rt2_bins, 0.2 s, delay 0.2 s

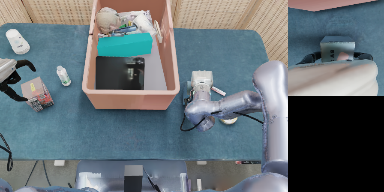R 449 -248 75, -1 0 -100, 99 -12 -1, 68, tips -1 87 129, -10 143 143, -21 77 98, -34 85 78, -49 82 69. L 342 332 259, 11 -44 -89, 98 -7 16, 89, tips -11 74 138, -1 150 141, 12 81 93, 28 85 80, 45 83 72. Camera 2 7 845, 47 -5 -88, 1 -100 6

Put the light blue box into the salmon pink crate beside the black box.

0 128 128 130 128 128 128 194 128 128 128 128 128 128 128 128 128 128 128 128 128 128 128 128 128 128 128 128 128 1 128 128 128 128 128 128 128 128 128 128 128 128 128 128 128
